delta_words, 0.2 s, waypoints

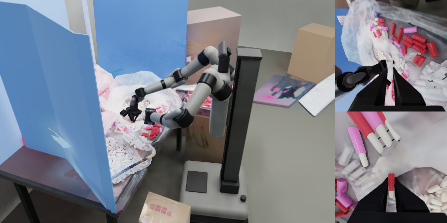R -244 1231 1685, -10 99 -10, -72 0 69, 14. L -116 1108 1547, -10 66 75, -9 74 -66, 13. Camera 1246, 0 56 83, 100 0 0

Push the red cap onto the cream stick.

R right 1 up 7 away 1 tipaway 0 close 14 L right 0 tipaway 0 close 13
